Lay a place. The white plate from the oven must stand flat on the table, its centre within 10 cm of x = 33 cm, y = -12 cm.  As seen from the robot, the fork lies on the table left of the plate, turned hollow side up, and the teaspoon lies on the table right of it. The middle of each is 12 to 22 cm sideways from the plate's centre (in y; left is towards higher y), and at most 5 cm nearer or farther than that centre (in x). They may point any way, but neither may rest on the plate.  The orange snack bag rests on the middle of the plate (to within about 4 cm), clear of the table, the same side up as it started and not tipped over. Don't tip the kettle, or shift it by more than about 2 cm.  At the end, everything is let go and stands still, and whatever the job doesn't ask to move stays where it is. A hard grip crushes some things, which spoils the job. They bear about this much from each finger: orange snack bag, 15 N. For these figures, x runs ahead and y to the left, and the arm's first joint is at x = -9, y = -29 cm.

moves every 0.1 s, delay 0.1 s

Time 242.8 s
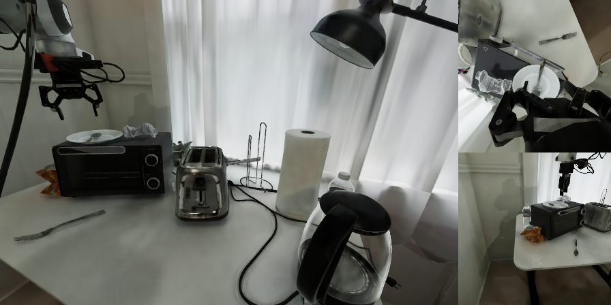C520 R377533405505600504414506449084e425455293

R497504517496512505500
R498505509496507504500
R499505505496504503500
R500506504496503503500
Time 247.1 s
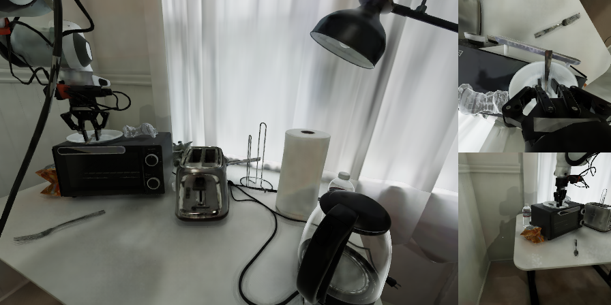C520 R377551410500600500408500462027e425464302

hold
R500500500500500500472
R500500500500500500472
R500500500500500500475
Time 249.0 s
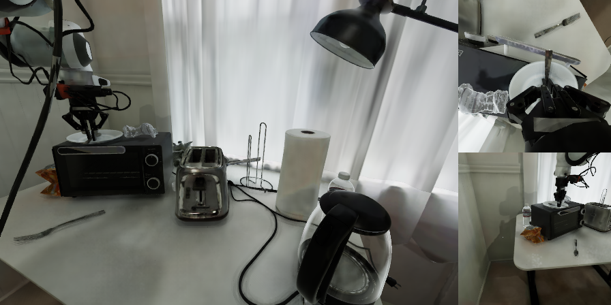C520 R377550410500600501408500462007e425463301

R538455462499505500493
R554466442498508500493
R565479429498509499493
R568496423498510499493
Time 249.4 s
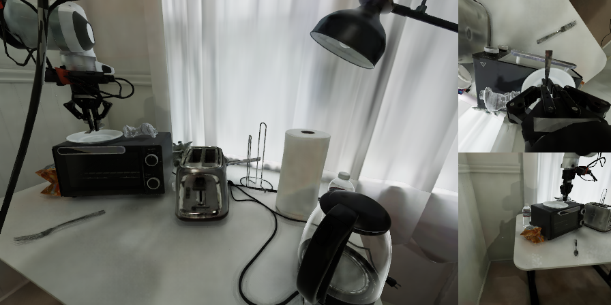C520 R387540404499600501405499468007e429454292

R569507420499510499493
R566518420500511499493
R564524423500512498493
R562531427501513498493
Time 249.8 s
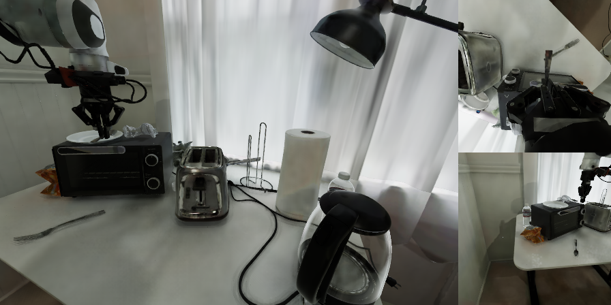C520 R406543386499600499402498479007e431441275

R559535431502513499493
R556538435502513499493
R554540439502513499493
R552540442502512500493
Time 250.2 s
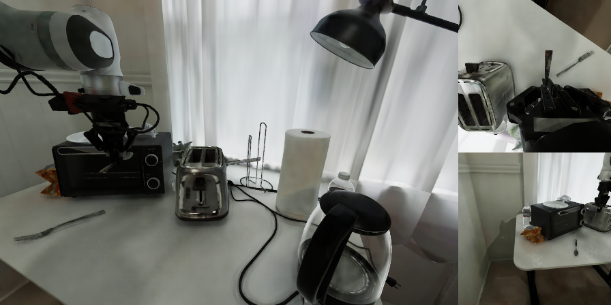C520 R425557367500600498400500493007e427435263

R551540445502512500493
R551540446503512500493
R550541448503512500493
R549544450503512501493
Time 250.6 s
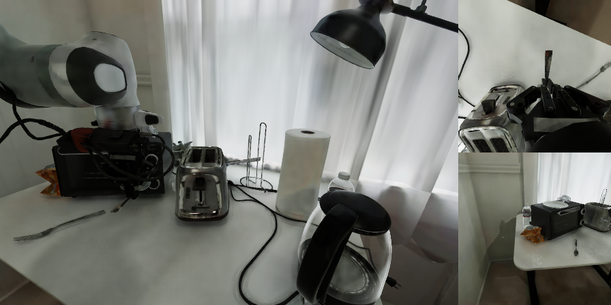C520 R441572350501600498400501507007e428434259

R547547453502513501493
R536549466502508501493
R526551479501504500493
R513546493
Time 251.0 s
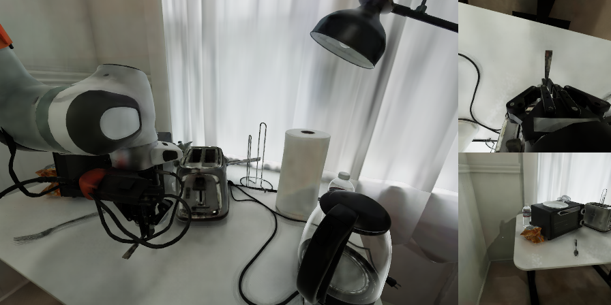C520 R455587334501600499402501519007e434435260

R505541503
R501532508
R501524511
R502516512
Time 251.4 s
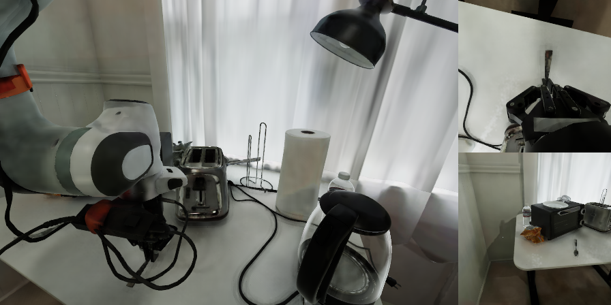C520 R456599331500600499402500520007e443440267

R504511512
R505507511
R505505510
R506503510
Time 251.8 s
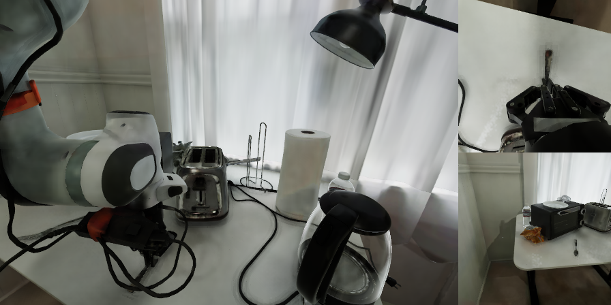C520 R455603331499600499402499520007e446442271

R506502510
R506501510
R505500509
R505500509
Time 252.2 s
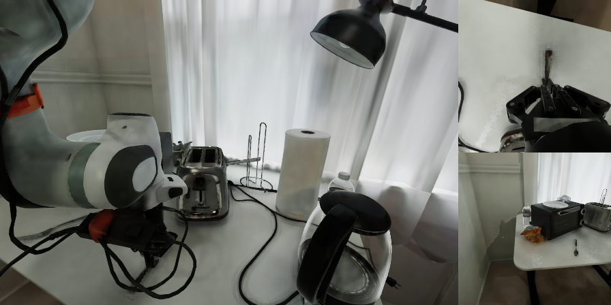C520 R456603332499600499402499520007e446443272

R505499509
R505500508
R503500505
R502501502
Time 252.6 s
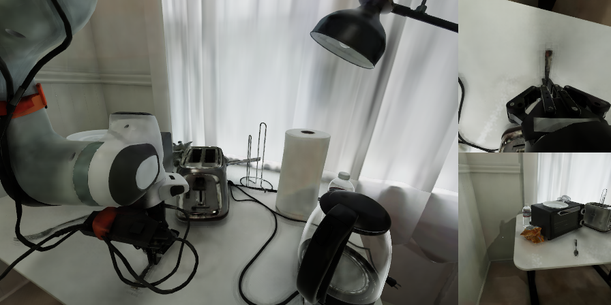C520 R457603334500600500402500520007e446443272

hold
hold
hold
hold
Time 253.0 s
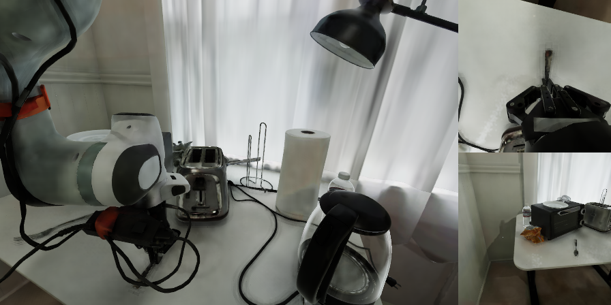C520 R457604334500600500402500520007e446444273

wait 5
R500499498500500500514
R500499498500500500511
R500499498500500500511
hold
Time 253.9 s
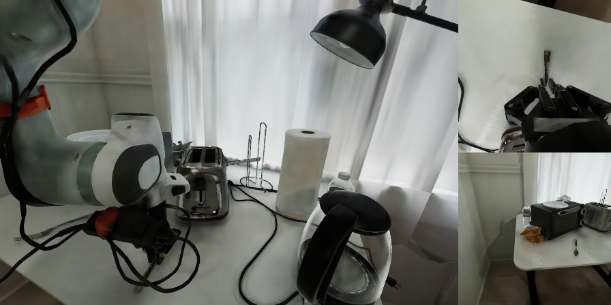C520 R457604334500600500402500520017e446444273

hold
hold
hold
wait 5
R500483500
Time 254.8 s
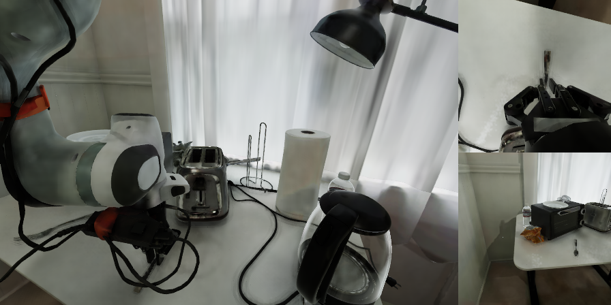C520 R457604334500600500402500520018e446443272

R500467500
R490449507501498498500
R480436513501495496500
R462437523503490491500
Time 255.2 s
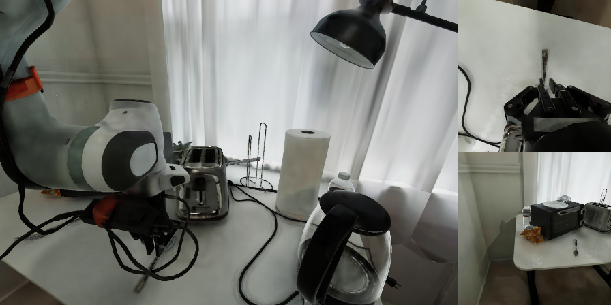C520 R456596336501600500402500520018e442440267

R448441530504486488500
R438448535505485486500
R435454539506484485500
R436456543506485485500
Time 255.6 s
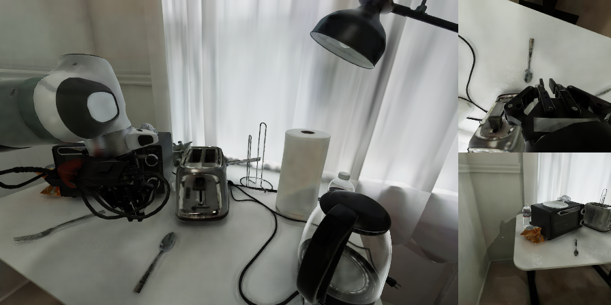C520 R442579345512599505401512506018e427434258

R438457547506485486500
R437457550506485486500
R435459551506485486500
R431461552506484486500
